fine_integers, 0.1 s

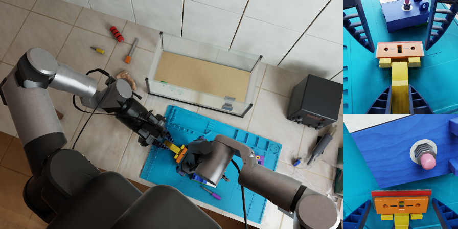R 265 64 22, -3 26 -97, -99 -10 1, 82. L 258 136 13, 6 -79 -61, -100 -8 0, 21. Camera 127 12 1055, 21 17 -96, 64 -77 0
26498,6420,2241,-21909,19831,2996,8155,25849,13608,1311,17595,-16137,8555,2074

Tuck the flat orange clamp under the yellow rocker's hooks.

26456,5983,3761,-21923,19875,2997,8196,25873,13628,1296,17592,-16126,8557,0
